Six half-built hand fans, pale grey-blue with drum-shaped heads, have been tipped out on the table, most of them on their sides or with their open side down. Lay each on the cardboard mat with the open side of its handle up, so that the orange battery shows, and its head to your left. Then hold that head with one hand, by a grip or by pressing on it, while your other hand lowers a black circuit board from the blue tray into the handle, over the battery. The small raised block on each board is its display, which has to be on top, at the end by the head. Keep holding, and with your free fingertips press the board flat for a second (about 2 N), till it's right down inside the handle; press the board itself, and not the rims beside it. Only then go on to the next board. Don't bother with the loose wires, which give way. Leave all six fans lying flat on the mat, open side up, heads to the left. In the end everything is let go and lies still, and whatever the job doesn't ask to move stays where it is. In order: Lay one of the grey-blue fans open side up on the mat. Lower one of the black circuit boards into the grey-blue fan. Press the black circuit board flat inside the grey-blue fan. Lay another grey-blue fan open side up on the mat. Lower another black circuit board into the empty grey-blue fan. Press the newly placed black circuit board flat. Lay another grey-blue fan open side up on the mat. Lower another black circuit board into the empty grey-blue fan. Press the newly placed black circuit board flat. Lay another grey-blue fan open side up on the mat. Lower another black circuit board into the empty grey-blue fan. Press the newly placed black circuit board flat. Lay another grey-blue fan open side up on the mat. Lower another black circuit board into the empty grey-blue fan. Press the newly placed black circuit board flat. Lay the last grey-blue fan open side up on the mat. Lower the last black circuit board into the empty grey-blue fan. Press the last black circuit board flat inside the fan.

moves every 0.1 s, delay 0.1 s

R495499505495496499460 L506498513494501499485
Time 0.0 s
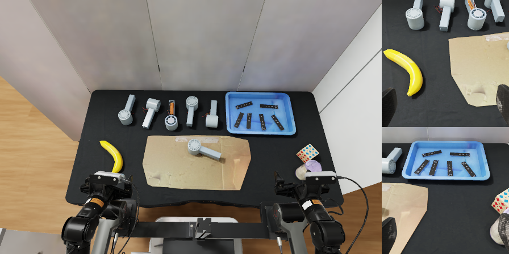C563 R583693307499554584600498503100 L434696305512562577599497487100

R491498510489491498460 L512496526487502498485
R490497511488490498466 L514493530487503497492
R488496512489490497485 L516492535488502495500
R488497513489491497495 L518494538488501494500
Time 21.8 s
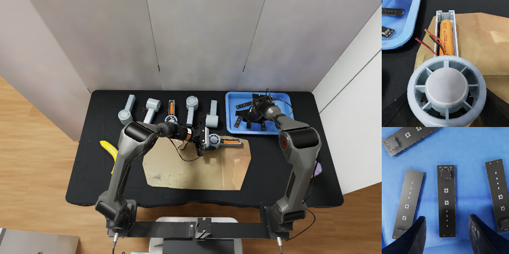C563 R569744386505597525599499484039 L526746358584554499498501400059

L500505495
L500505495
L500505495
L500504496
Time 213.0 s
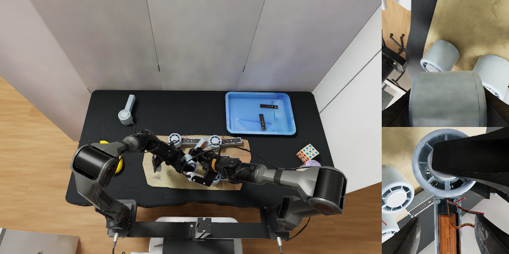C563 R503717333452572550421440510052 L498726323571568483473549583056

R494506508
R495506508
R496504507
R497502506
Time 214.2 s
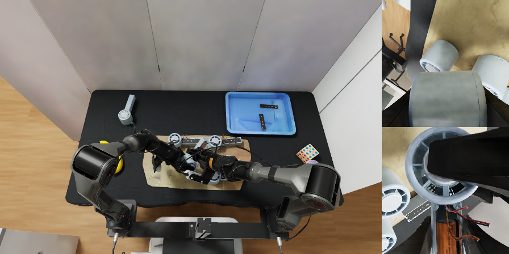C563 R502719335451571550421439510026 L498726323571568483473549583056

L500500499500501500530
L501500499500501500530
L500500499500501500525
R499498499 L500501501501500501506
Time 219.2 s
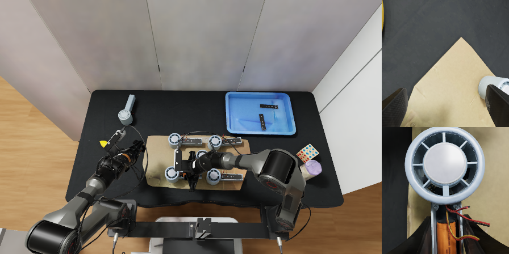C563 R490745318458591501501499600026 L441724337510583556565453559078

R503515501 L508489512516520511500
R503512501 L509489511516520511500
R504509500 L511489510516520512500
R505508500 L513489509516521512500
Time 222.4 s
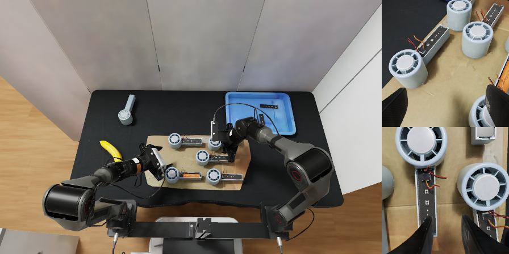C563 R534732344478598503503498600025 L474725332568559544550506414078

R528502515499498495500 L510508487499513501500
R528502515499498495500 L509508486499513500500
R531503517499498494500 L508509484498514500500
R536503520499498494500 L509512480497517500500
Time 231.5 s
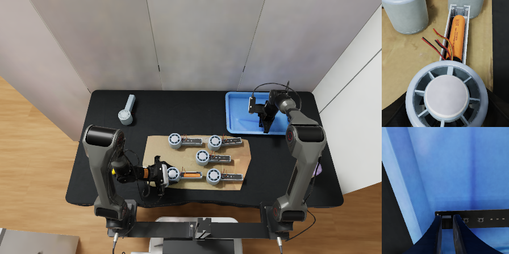C563 R582744380499600499523501597008 L482747319579560512516500401058

R484480504503525501500 L499502499
R484481504503525501500 L499502499
R485482504503524501500 L498502500
R485484504503524501500 L498502500
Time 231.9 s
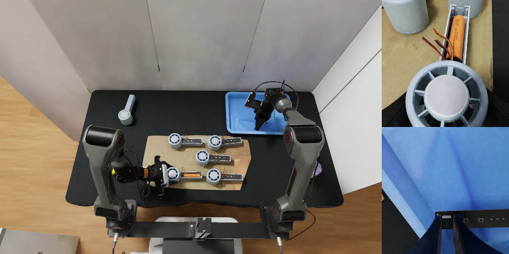C563 R577742380499600500550500587008 L482747319579560512516500401058

R484485504503525501500 L499502499
R484486504503525501500 L499502499
R484488505503525501500 L499502499
R484490505502525501500 L499502499
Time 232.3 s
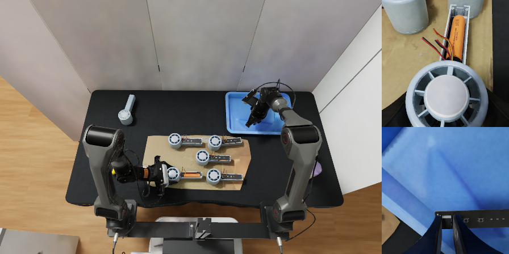C563 R572740381499600502572500570008 L482747319579560512516500401058

R484492505502525501500 L499502499
R484496505501524500500
R484500505500524500500
R483503505500524500500
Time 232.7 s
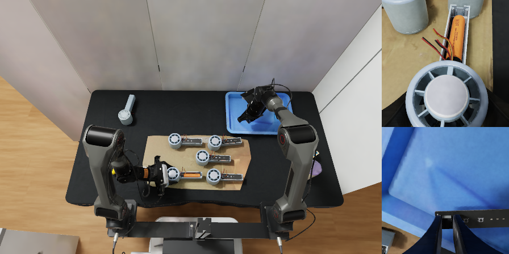C563 R567739382498600503587500549008 L482747319579560512516500401058

R482504505500525500500
R481505505500525500500
R481507505499524500500
R483509505499521499500
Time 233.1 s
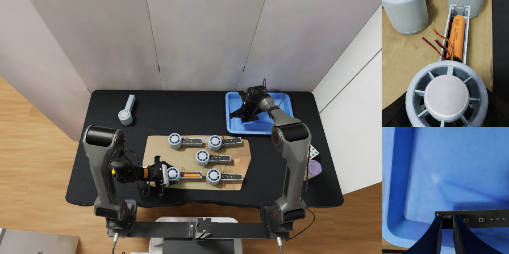C563 R560743384499600502598501520008 L482747319579560512515500401058

R486509504499516499500
R489507503500512499500
R494502503501508499500
R497501503501504499500
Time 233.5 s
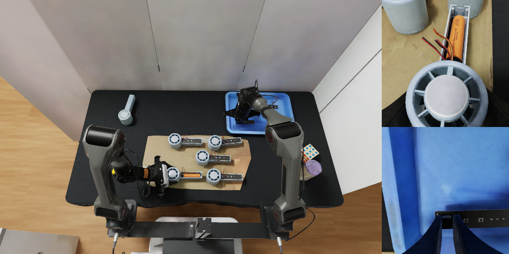C563 R555748384500600499600500501008 L482747319579560512515500401058

R498501504
R499503504502501499500
R498504503
R499502504
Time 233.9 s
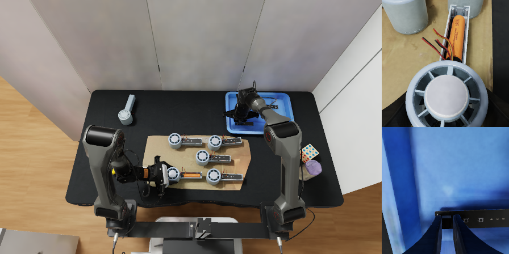C563 R555750384500600498600500498008 L482747319579560512515500401058

R499501503
R500501503
R500500502
hold
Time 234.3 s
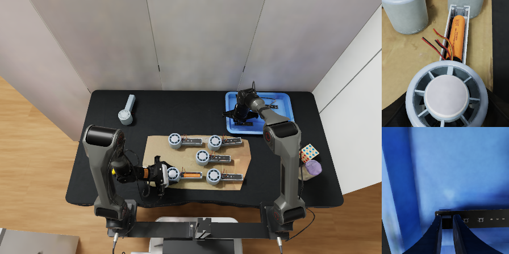C563 R554751385500600499600500497008 L482747319579560512515500401058

hold
hold
hold
hold
hold
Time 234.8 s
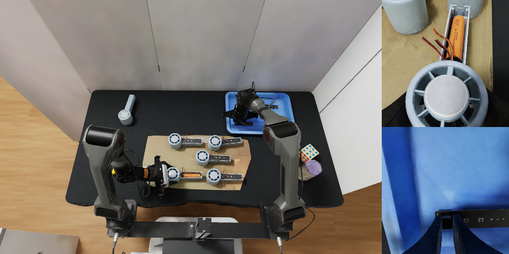C563 R554751385501600499600499497008 L482747319579560512515500401058

hold
hold
hold
R500499500500500500517
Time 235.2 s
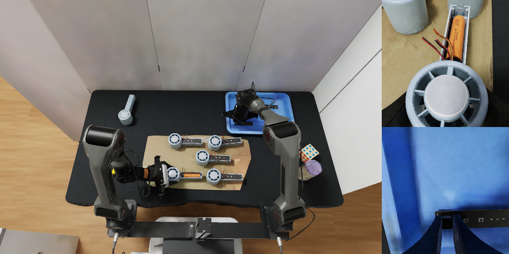C563 R554751385501600500600499497008 L482747319579560512515500401058

R500499500500500500517
R500499500500500500510
hold
hold
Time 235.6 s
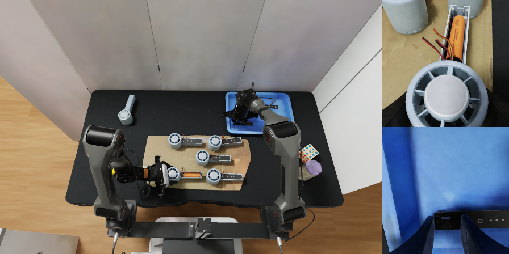C563 R554751385501600501600499497023 L482747319579560512515500401058

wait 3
R500493500
R500489499
R500477500
R500465500
R501462502501495501515
R501465502502490502515
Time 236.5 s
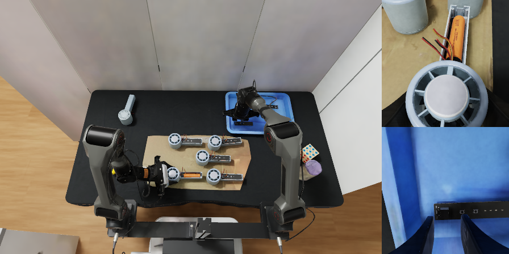C563 R555746385502600500600498498027 L482747319579560512515500401058

R503476501502483504508
R505484501502479505500
R506489501502477505500
R508492501502476505500
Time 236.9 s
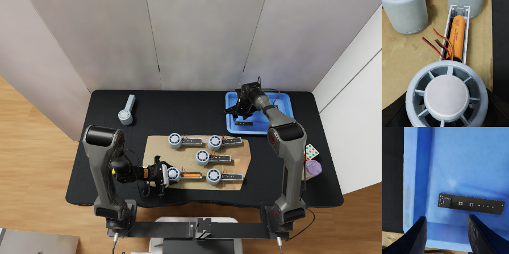C563 R555739385498600501599502517038 L482747319579560512515500401058

R507494501502476505500
R507494502503476505500
R506495502504476505500
R506495502505476505500
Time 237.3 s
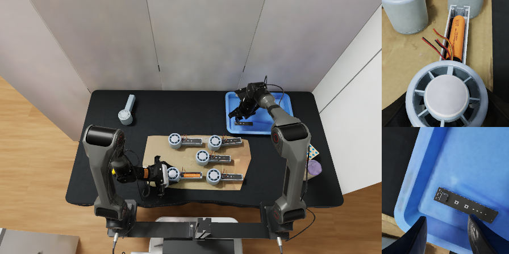C563 R557739384493600500591507540038 L482747319579560512515500401058

R506496503505476505500
R506497504505476505500
R506498504506476504500
R506499504506476504500
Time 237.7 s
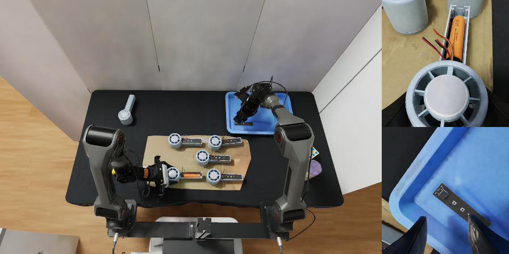C563 R559739384487599500574510566038 L482747319579560512515500401058

R506499503506476504500
R506499504506476505500
R507501503506476504500
R508502503506476504500
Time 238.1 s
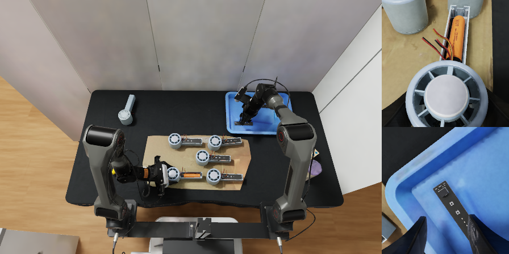C563 R560740384483598500556510582038 L482747319579560512515500401058

R508504503506476504500
R509505503506477504500
R506504502505485503500
R506506501504486502500
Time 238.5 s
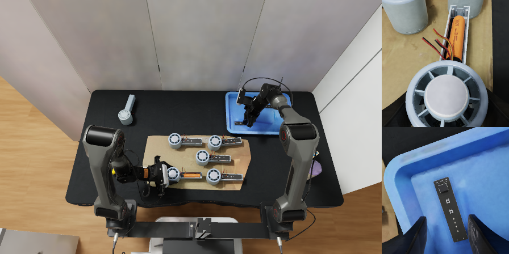C563 R562741384478598501531506595038 L482747319579560512515500401058

R506506501504486502500
R507505502504486502500
R508506502504486502500
R508507501504487502500
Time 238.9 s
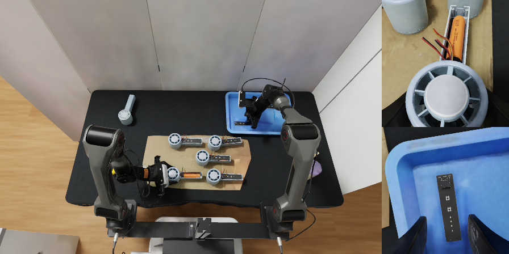C563 R564742384476597501512502599038 L482747319579560512515500401058

R506506501502491502500
R504504501501496501500
R502502501
R501501502
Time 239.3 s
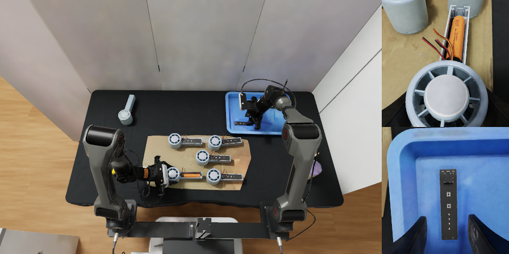C563 R566743384475597501502500600038 L482747319579560512515500401058

R501501502
R501501502
R501501502
hold
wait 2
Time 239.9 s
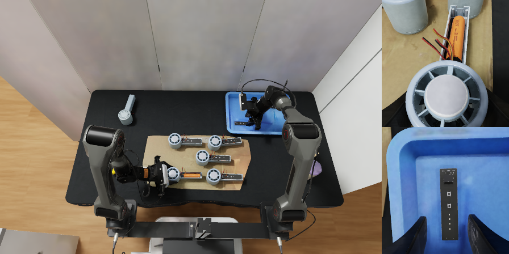C563 R566744384474597500502500600038 L482747319579560512515500401058

hold
hold
hold
hold
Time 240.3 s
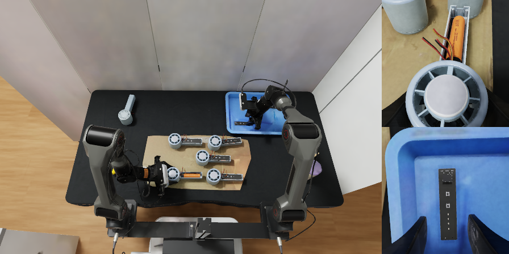C563 R566744385474597501503500600038 L482747319579560512515500401058

hold
R500506501
R499512502
R499515502
R499513501
R499510500
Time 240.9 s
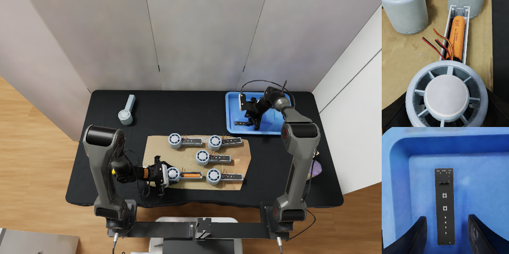C563 R566747386474597501503499600038 L482747319579560512515500401058

R499510499
R499510498
R499511497
R499508496
